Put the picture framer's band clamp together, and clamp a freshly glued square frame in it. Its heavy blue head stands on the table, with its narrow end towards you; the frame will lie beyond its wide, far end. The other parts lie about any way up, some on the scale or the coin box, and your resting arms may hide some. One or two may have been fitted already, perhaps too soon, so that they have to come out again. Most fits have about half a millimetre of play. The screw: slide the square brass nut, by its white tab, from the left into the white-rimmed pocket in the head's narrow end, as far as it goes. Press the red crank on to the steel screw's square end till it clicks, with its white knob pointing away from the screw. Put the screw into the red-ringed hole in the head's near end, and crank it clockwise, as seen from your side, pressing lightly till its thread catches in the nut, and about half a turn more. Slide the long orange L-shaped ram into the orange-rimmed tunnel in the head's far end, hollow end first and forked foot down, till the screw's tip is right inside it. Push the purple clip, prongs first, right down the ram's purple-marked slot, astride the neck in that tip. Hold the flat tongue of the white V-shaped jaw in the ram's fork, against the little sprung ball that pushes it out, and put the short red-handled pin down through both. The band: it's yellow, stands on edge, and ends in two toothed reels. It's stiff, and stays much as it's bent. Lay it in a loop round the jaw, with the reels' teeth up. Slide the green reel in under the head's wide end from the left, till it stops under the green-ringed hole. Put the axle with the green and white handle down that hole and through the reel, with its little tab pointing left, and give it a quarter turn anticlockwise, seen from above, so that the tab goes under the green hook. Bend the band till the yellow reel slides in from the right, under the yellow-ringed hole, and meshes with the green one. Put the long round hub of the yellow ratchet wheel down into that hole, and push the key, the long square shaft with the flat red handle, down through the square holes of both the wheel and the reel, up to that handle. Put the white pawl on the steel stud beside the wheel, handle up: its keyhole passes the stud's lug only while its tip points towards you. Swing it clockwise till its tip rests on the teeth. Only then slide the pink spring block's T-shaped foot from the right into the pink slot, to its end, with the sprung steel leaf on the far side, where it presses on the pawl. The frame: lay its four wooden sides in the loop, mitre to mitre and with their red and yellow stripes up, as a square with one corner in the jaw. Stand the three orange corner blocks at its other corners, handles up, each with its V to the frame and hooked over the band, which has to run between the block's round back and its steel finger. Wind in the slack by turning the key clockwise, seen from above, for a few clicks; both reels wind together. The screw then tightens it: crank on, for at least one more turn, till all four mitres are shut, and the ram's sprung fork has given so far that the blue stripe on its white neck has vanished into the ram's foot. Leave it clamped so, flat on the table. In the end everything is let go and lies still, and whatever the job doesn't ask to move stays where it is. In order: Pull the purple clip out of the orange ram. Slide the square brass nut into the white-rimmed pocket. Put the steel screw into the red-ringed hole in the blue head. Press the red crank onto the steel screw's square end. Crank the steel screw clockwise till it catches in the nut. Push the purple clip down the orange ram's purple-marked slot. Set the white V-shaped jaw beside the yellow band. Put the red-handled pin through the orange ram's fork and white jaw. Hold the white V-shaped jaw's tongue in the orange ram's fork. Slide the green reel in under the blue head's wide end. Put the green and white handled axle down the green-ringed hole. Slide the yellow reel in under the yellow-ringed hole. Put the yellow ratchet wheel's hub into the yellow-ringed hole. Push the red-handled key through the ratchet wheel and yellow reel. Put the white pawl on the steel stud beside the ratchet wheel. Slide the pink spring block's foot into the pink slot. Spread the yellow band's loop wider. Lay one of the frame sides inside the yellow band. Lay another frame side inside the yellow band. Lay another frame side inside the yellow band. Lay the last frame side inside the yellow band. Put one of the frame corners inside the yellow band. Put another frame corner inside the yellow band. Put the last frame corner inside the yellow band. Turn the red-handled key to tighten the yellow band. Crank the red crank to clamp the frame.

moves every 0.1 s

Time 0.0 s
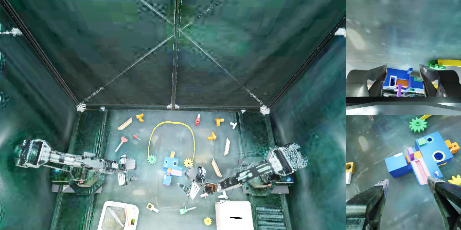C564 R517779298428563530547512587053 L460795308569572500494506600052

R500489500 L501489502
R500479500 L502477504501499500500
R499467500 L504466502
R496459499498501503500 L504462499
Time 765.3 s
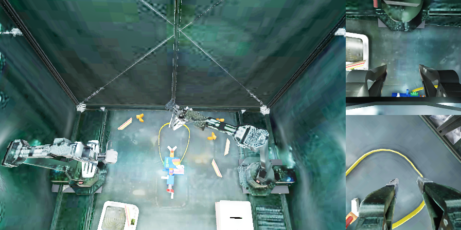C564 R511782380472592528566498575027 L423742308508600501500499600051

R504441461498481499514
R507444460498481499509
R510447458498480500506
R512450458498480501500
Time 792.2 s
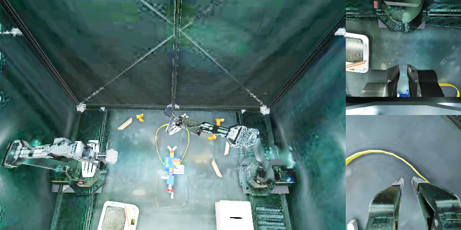C564 R507800380472591531575500567010 L422742308508600501500499600010

R500517501
R502524501
R503520506
R503514510
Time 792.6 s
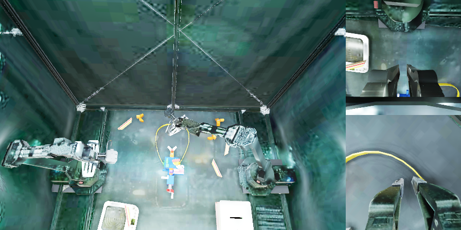C564 R507804380471590532575501567010 L422742308508600501500499600010

R503509513
R501505510
R500503509
R499503509
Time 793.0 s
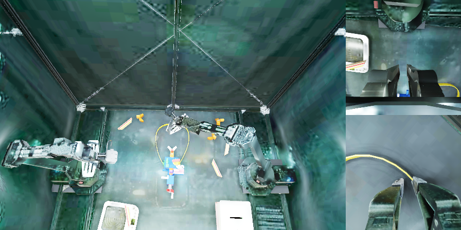C564 R507806383472591531575500566010 L422742308508600501500499600010

R500503511
R501503513
R502503513
R501503509
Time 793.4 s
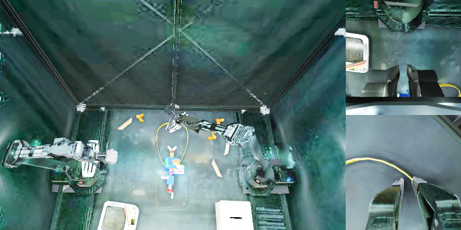C564 R507806386472591531575500566010 L422742308508600501500499600010

R501503507
R500503504
R501502504
R501503504
R501503504
R501503504
R501503504
R501503504
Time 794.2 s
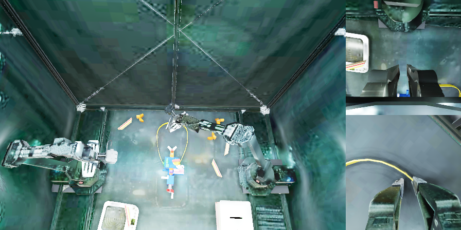C564 R507806386472591531575500567010 L422742308508600501500499600010

R502502504
R501501503
hold
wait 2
R500489498
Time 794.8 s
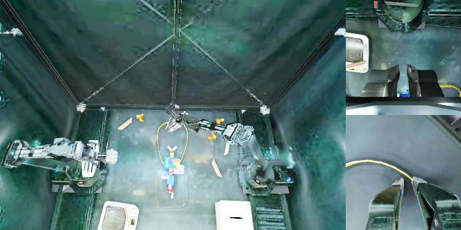C564 R508806387472591531575500566010 L422742308508600501500499600010

R500477496
R499464493
R497453490501498501500
R497443482501493501512
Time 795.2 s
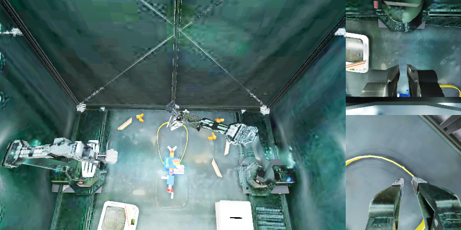C564 R510798386475592530574499567012 L422742308508600501500499600010

R497437475501489500512
R499434467500485500516
R501436461499483500510
R505438458499482501514
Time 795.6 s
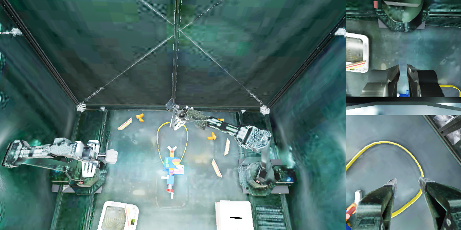C564 R511778378471592526562497578031 L422742308508600501500499600010

R508440457499481501509
R512445455498481500506
R514449453497480499500
R513457456498482500500
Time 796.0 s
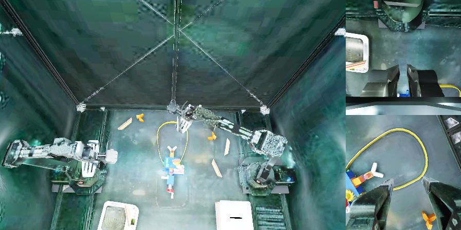C564 R515759366467593518543498590039 L422742308508600501500499600010

R513464461498484501500
R507479473498490501500
R503491483499495500500
R500499489
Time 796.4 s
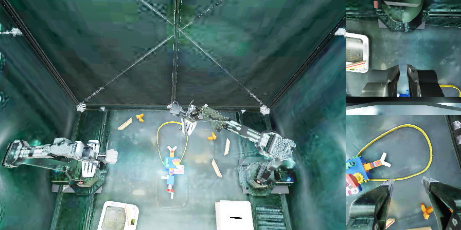C564 R518752360465593514534499594039 L422742308508600501500499600010

R499500490
R498500490
R498500490
R499500492
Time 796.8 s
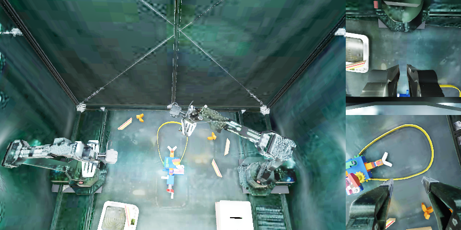C564 R518752359465593513533499594039 L422742308508600501500499600010

R500500494
R500500495
R500500495
R500500495
R499501495
R499501497
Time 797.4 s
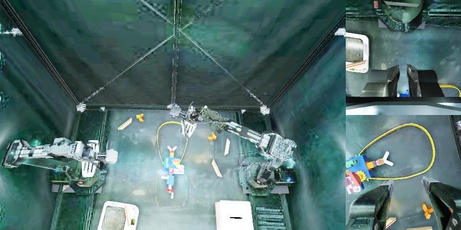C564 R518752358465593513532499595039 L422742308508600501500499600010

hold
hold
hold
L507500500500494500500
L515501501499488500500
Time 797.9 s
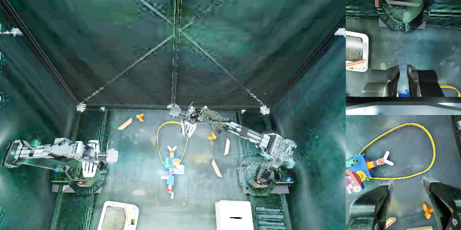C564 R518752357465593513532499595039 L424742308507600501496500600010

L522502502498483500500
L525503504497480499500
L527504505497478499500
L527504505497478499500
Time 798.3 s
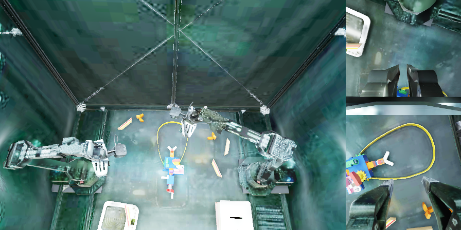C564 R518752357465593513532499595039 L432744309507600500472502596010

L527505506497478499500
L527505507497478499500
L526505509497478499500
L526505509497478499500
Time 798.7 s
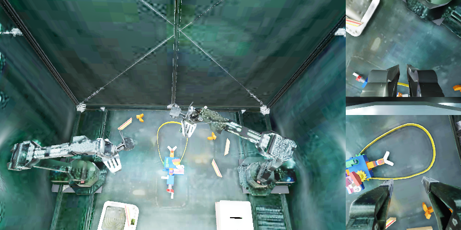C564 R518752357465593513532499595039 L441746311507600498447505585010

L526506510497477499500
L526507510497478499500
L525507512497478499500
L524508513497478499500
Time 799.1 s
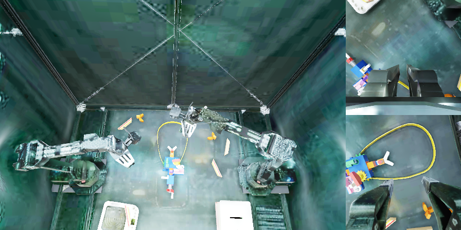C564 R518752357465593513532499595039 L449750314507600497428507569010

L524508514497477498500
L524509514498478498500
L524509515498478499500
L523510516497478499500
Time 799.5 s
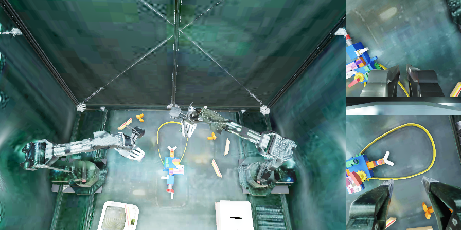C564 R518752357465593513532499595039 L459755318508600496411509544010

L522510517497478499500
L521510517497478499500
L521511518498478499500
L521511518498478499500
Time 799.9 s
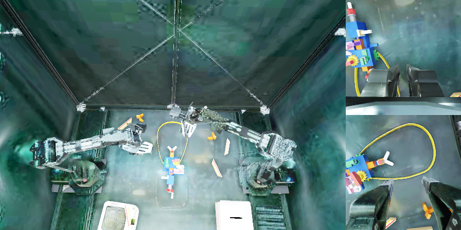C564 R518752357465593513532499595039 L466760324508600495402509518010

L520511519498478498500
L519512520497478498500
L518512521497477499500
L517512522498477499500
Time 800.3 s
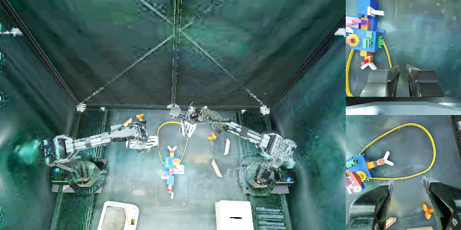C564 R518752357465593513532499595039 L473767330509599494401509490010

R499508501496505498489 L516513522498478499500
R499517503493510497489 L516514522498478499500
R498527505491515495487 L515514523498478498500
R499531508490518493492 L514514523498478498500
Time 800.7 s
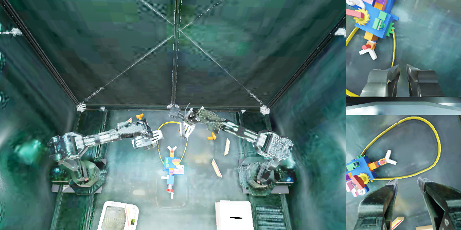C564 R517758357469595509543506590024 L478774337510599494407507463010

R499532509489519493490 L513514524497478499500
R500532509490520493494 L513514524497478499500
R502532509490520493492 L512515525498477499500
R502532508491520492495 L511515525498478499500
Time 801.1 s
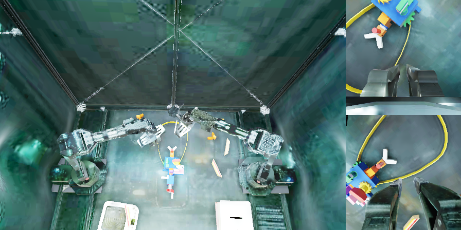C564 R518769358479598502564512576014 L483782344511599493421505439010

R502532508491520492494 L510516525498478498500
R503532509491520492500 L509515526498478498500
R504531508492520492500 L508516526498477499500
R505531507492520491500 L507516525498478499500
